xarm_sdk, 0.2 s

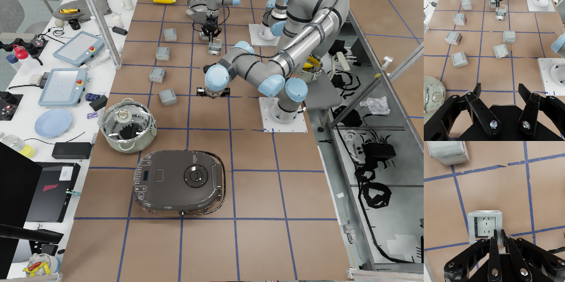R 423 -193 78, 0 0 -100, 99 -17 0, 15. L 426 452 256, 0 -50 -87, -100 -1 0, 88. Camera 469 1124 1033, -4 -48 -87, -100 0 5
right.set_servo_cartesian([423.1, -193.0, 78.2, 179.9, 0.1, 80.2])
right.set_gripper_position(148)
left.set_servo_cartesian([425.9, 452.3, 256.0, 179.8, -29.8, -89.4])
left.set_gripper_position(850)

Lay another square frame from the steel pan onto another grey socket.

right.set_servo_cartesian([423.0, -193.0, 69.9, 180.5, 0.5, 80.2])
right.set_gripper_position(2)
left.set_servo_cartesian([425.9, 452.3, 255.9, 179.8, -29.8, -89.4])
